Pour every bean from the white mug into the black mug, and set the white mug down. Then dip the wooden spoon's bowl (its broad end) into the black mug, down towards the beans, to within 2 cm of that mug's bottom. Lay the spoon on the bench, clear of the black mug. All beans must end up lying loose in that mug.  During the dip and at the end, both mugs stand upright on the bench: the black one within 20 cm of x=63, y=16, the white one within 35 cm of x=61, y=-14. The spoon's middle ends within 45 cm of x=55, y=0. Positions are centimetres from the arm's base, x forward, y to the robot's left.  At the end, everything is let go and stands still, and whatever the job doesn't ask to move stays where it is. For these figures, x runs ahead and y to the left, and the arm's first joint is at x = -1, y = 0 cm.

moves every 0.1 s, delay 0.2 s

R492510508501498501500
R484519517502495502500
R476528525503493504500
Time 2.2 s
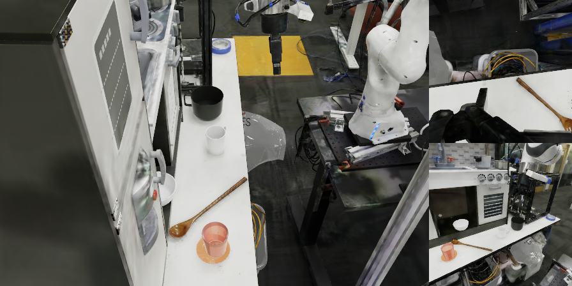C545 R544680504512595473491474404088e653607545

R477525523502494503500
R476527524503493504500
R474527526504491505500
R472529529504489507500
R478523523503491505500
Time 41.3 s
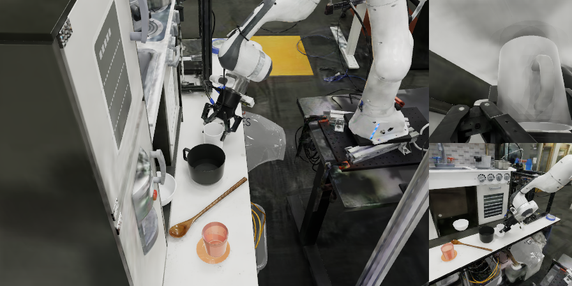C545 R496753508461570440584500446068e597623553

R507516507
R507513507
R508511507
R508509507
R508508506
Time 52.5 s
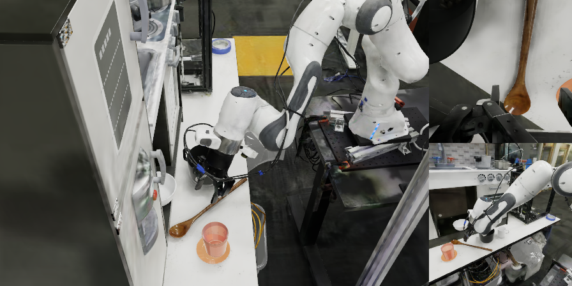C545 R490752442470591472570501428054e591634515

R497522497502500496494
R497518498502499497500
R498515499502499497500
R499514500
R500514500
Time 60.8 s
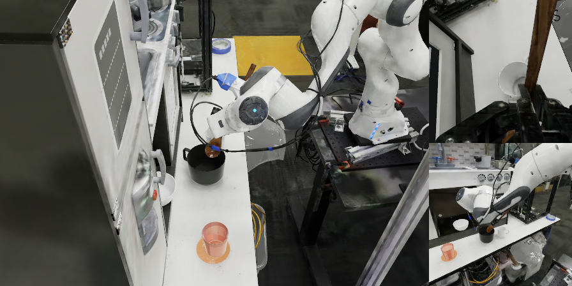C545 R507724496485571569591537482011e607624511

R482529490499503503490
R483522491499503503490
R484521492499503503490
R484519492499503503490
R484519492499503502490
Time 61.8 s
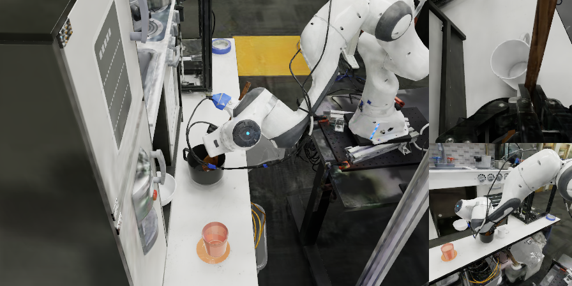C545 R504736493485570570591537482011e601631507

R488514494499503503490
R489511494499503502490
R489509495499503502490
R490507495499503502490
R491507496499503502490
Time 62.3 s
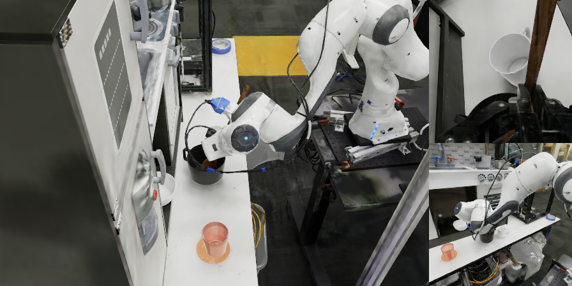C545 R503738492485570570591537482011e600633505

R491507496499503502490
R493507497499502502490
R495506498
R498504498
R499501498
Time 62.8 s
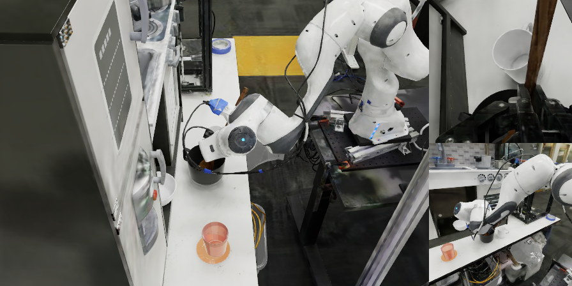C545 R501740492485570570590539480011e598634505

R501500498
R502499499
hold
hold
hold
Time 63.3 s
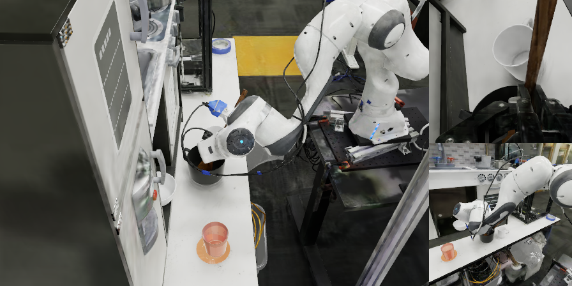C545 R501740491485570569590539480011e598634505

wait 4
R508478506
R514457511
R519437516
R524425520
R523431514498500498490
R520443506494500498490
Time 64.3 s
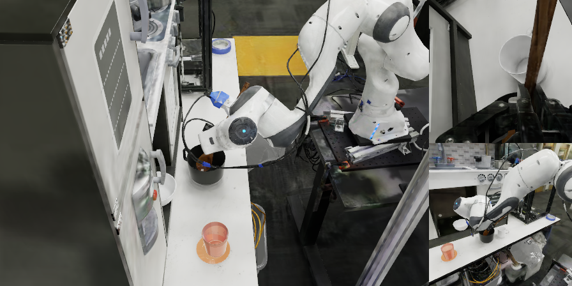C545 R502728493484571568588541478011e602629508

R514469491487501498490
R509489479482502498490
R504505470479502499490
R499513465477502500490
R498517462476503500490
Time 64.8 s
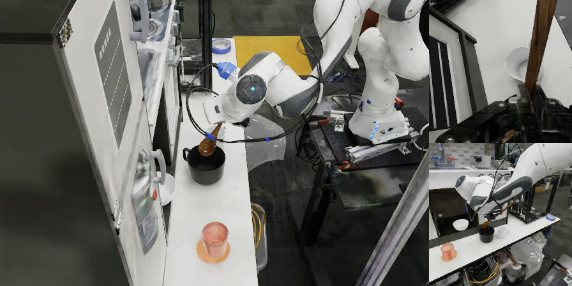C545 R504713488484582556587539468011e609621515

R498519460476504501490
R498521460476504501490
R498524459476504502490
R500520471483503501490
R500523472484504501490
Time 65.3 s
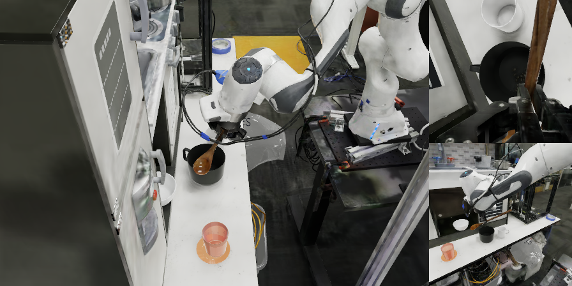C545 R502720472483595528584528455011e608620517

R500527469483504501490
R499526471484503501490
R498532472484503501490
R496536471484504501490
R496537471484504501490
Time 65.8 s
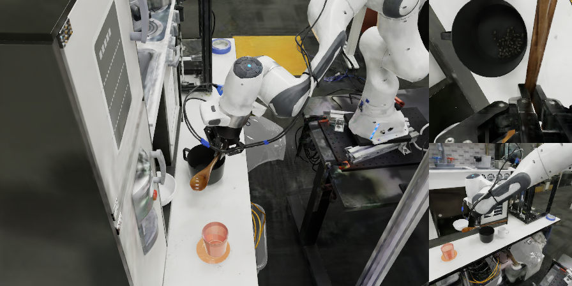C545 R501727461481598508582520446011e606621518

R495541471485503500490
R494543472485503500490
R493545472485502501490
R492548475487501501490
R492550478488500501490
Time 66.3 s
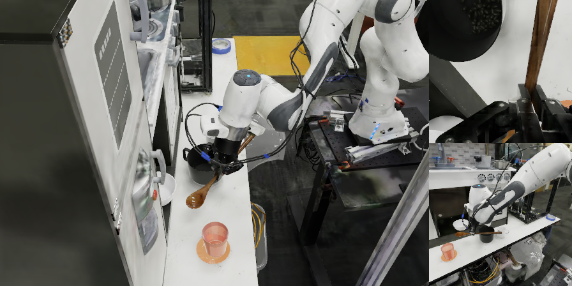C545 R499740450478597488578510438011e601625517

R492549481489500501490
R493538486492499501490
R493534491495498500490
R493528493496498500490
R492525493497498500490
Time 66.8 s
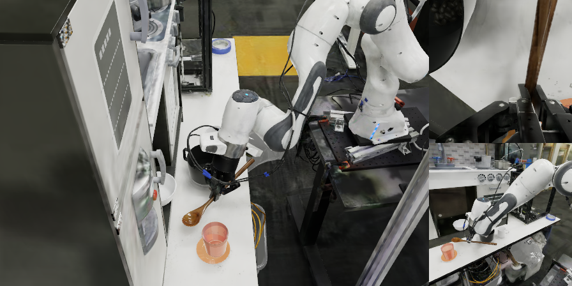C545 R497755444476594477576503435011e593632515

R492523493497498501490
R492522493498498501490
R492520493498497500490
R492518494499497500490
R492517494499497500490
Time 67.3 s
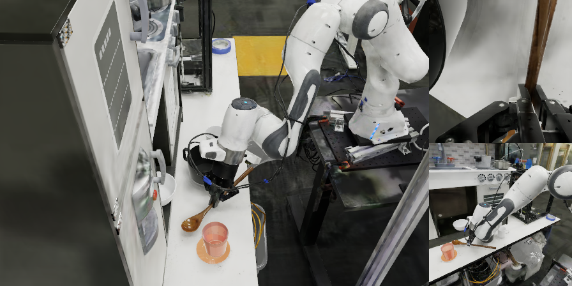C545 R497761443476593474576501435011e590636514

R492517495499498501490
R493517494
R494514495
R494512495
R494509495
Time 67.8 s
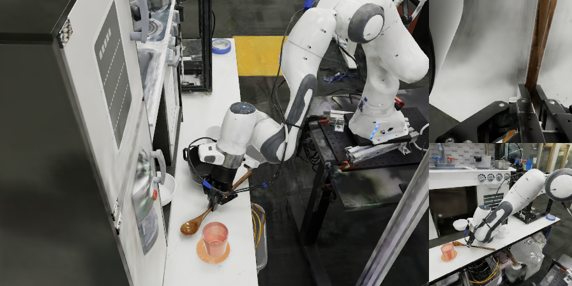C545 R496765442476593473575500434011e588639514

R495508496
R495507496
R496508496
R496507496
R497506497
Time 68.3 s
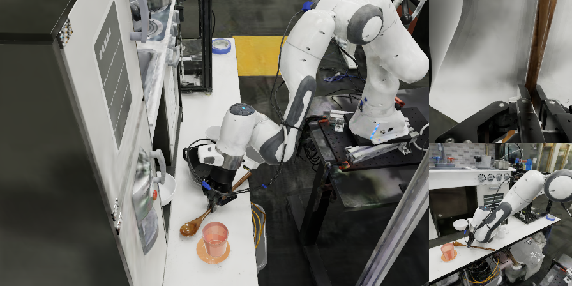C545 R495766442476593472576500435011e587640514

R498503498
hold
hold
hold
hold
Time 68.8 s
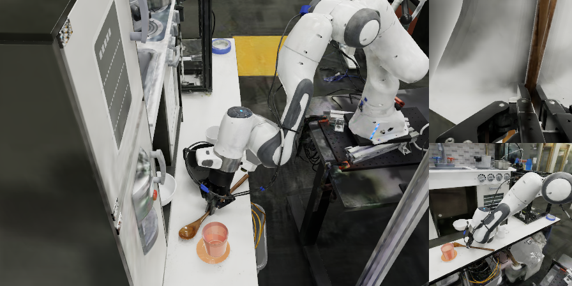C545 R494767441476593472577500436011e586642513

R501499502
R501499502
R501499502
R501499502
R501499502
R501499502
R501499501
R501499501
R501499501
R501499501499500500522
R501499501499500499522
R501499501499500500522
R502499501500499500512
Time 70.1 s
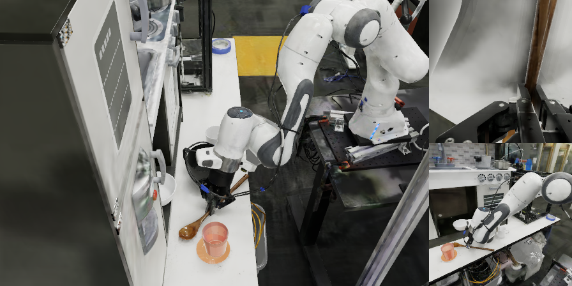C545 R494767441476593472577500436021e586642513

R502499501
R502499501
R502499501
R502499501
R502500501
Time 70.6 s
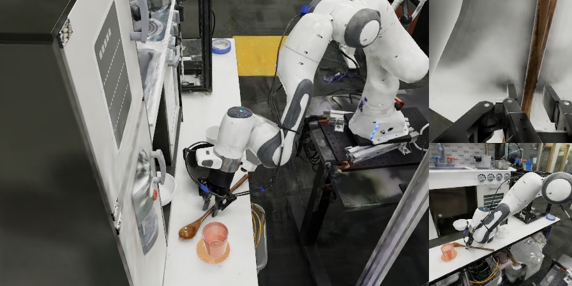C545 R494767441476593472577501436033e586642513

R502500501
hold
hold
R501476500500500500508
R502453501500500500508
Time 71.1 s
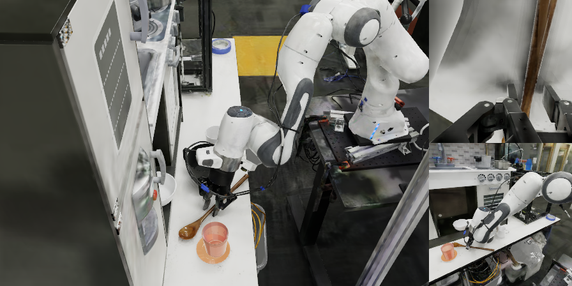C545 R494767441476593472577500436033e587640514

R507433504500500500540
R514423508501501498540
R521421511501501498540
R525423513501502497534
R522449511501502497525
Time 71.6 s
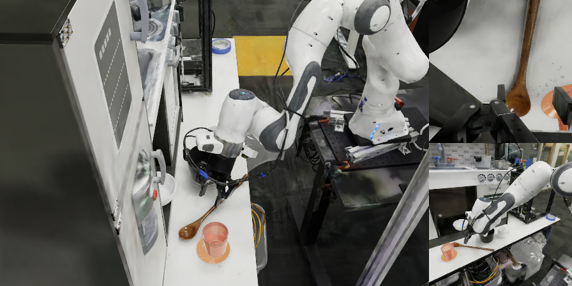C545 R494745441474592470578502438063e594631517

R516473509501502497515
R510494505500503497506
R505505503500503497500
R502507500500503497500
R500504499499503497500
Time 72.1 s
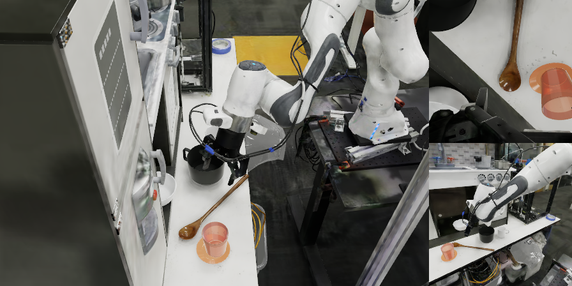C545 R500731444475592471578502438088e603622522

R499502498499503498500
R498501497
R498501497
R497501497
R497500497
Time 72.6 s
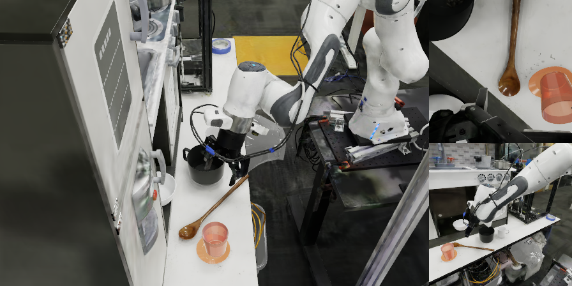C545 R501732444476593472577500436088e603622522

R497500497
R497500497
R498500498
R498500498
hold
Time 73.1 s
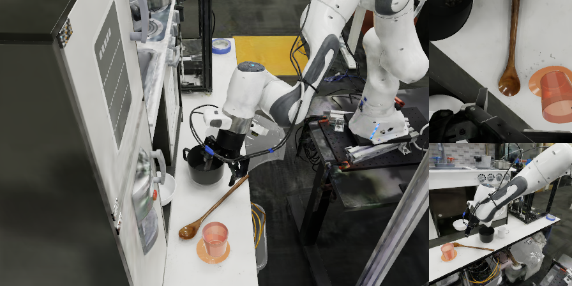C545 R500732444476593471577500436088e603622522

hold
hold
hold
hold
hold
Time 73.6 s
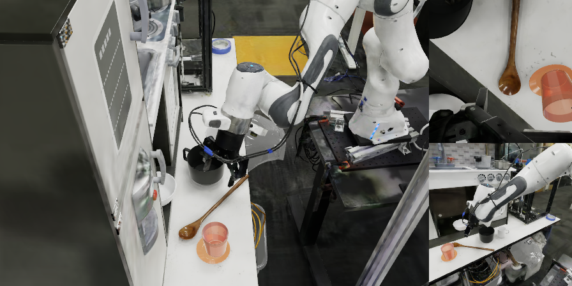C545 R500732444476593471577500436088e602622521

hold
hold
hold
hold
hold
